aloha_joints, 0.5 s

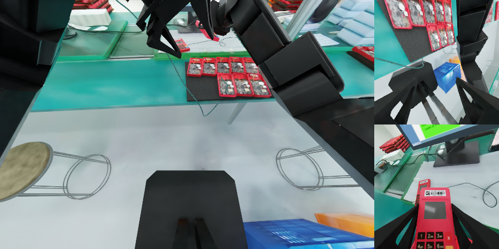R joints -67 14 44 -67 -65 -21 55, 800 -57 122, 69 48 -55, 33 -88 -35, 63. L joints 85 -25 -52 121 116 83 -69, 475 15 199, 9 -59 -80, -25 -79 56, 80. Torso joints 180. Base. Camera 217 25 305, 50 0 -87, 0 -100 0
[1.482, -0.430, -0.909, 2.107, 2.027, 1.450, -1.202, 0.80, -1.172, 0.247, 0.768, -1.177, -1.127, -0.367, 0.953, 0.63, 0.180, 0.000, 0.000, 0.000]

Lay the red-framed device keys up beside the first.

[1.518, -0.437, -0.935, 2.094, 2.030, 1.452, -1.210, 0.79, -1.307, 0.093, 0.949, -0.755, -0.982, -0.235, 0.863, 0.40, 0.180, 0.000, 0.000, 0.000]
